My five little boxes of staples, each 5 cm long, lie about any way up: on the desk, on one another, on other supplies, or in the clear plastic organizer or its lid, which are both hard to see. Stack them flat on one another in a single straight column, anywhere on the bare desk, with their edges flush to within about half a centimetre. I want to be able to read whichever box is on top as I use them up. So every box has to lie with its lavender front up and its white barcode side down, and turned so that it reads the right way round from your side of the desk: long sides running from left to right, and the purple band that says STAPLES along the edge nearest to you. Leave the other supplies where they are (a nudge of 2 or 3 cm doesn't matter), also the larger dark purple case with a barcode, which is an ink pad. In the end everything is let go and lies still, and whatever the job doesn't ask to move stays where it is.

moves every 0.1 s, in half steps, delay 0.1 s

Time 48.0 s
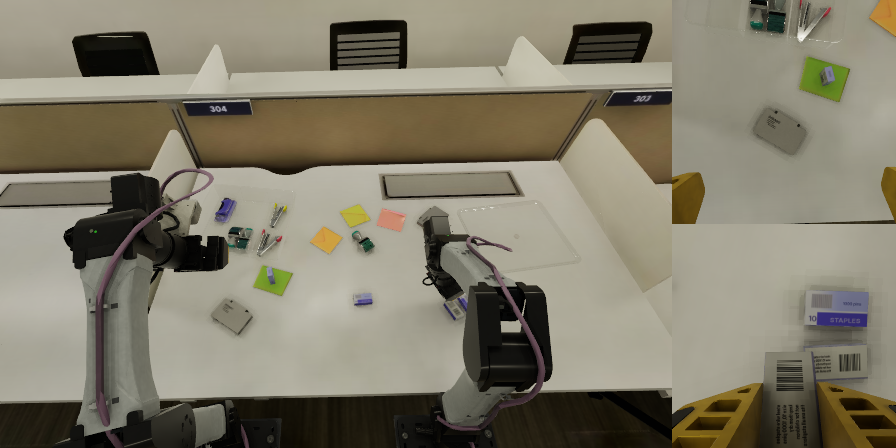C551 R571697357534593513541498409027 L430638342501589545600498502090

R450498493470488556490
R451496491470488556490
R449492490472488558490
R449490488472490558490
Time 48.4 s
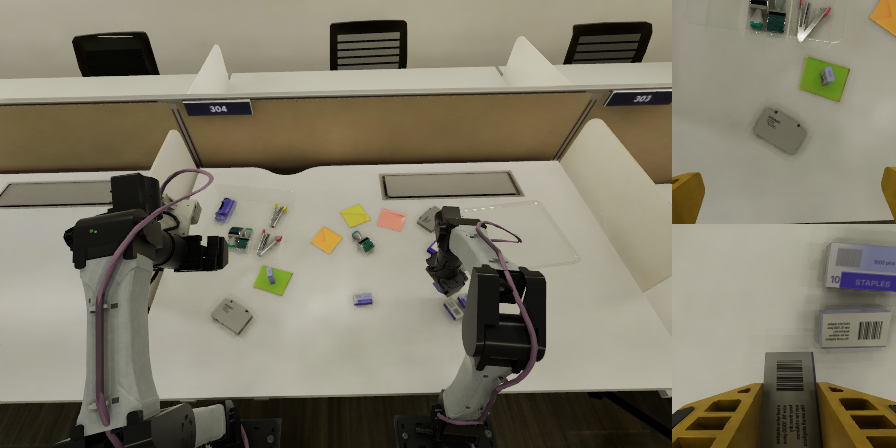C551 R567698358509600501545497411027 L430638342501589545600498502090

R449488488472490558490
R449486488472490558490
R447494488472490558490
R447500486472492558490
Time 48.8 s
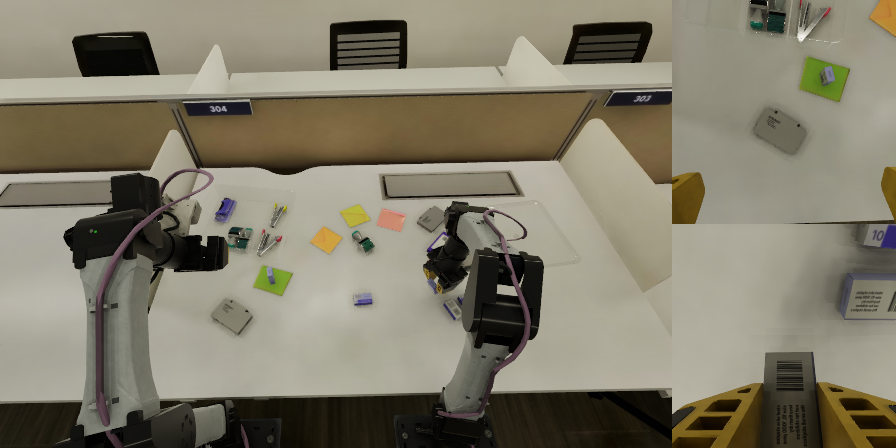C551 R562699359484598489548498413027 L430638342501589545600498502090

R453510485477494549490
R463514485481494539490
R471510488488496529490
R476504492493498522490
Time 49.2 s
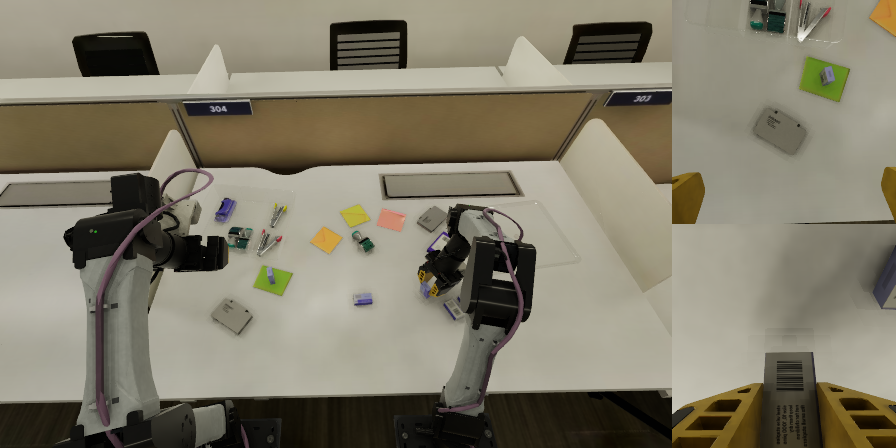C551 R558704358466591478551498414027 L430638342501589545600498502090

R480498495495500518490
R484500497495500514490
R486504497495500512490
R488508497495500510490
